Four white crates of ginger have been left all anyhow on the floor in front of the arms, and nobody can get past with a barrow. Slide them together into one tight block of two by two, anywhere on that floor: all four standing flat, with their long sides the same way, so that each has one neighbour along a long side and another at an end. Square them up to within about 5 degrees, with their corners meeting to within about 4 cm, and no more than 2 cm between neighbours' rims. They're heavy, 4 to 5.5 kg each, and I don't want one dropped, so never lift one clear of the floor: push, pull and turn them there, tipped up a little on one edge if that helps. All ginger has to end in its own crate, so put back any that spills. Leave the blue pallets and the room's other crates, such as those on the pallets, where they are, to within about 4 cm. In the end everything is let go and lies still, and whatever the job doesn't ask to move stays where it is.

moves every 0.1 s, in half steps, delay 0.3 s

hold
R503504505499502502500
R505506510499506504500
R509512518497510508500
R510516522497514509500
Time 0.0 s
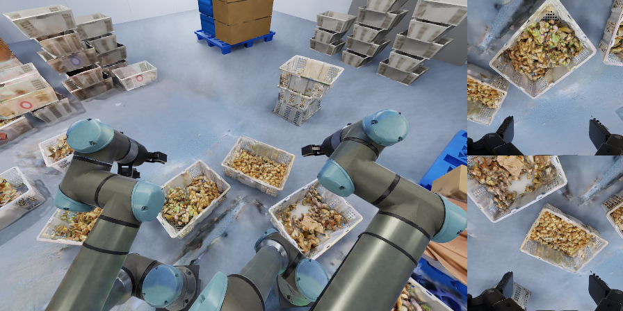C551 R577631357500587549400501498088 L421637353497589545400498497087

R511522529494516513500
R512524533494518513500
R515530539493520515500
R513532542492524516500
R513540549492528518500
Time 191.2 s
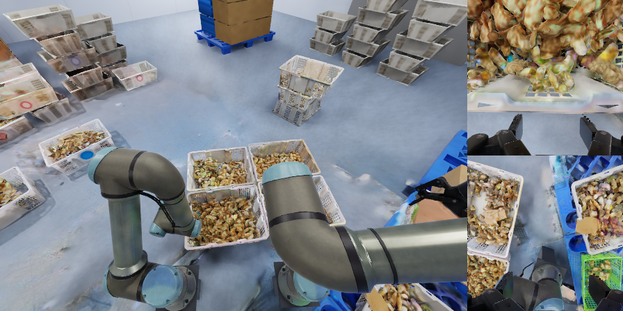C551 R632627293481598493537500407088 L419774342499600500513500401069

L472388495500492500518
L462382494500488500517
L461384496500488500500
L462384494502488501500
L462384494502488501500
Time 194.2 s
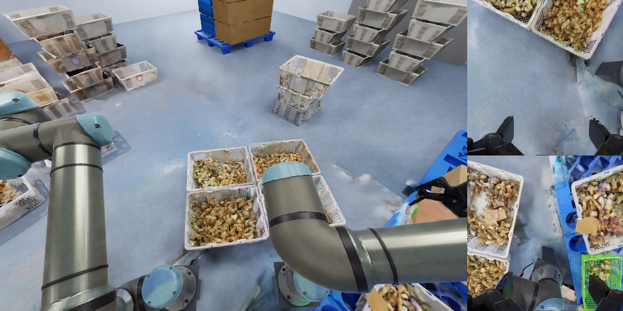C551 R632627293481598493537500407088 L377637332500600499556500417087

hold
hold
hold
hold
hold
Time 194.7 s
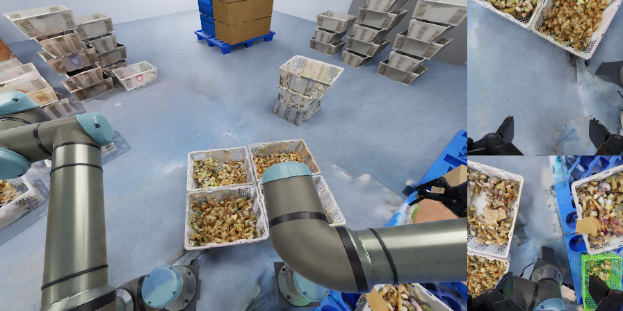C551 R632627293481598493537500407088 L377637333500600499556500417087

hold
hold
hold
hold
hold
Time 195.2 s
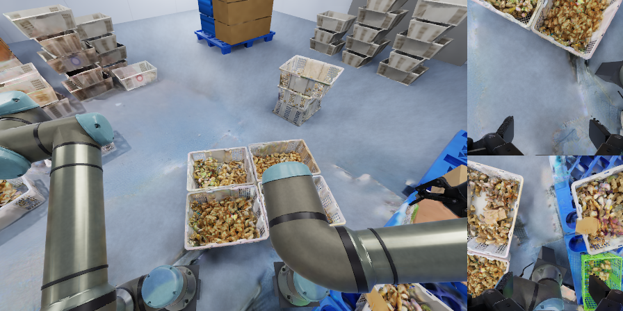C551 R632627293481598493537500407088 L377637333500600499556500417087

done
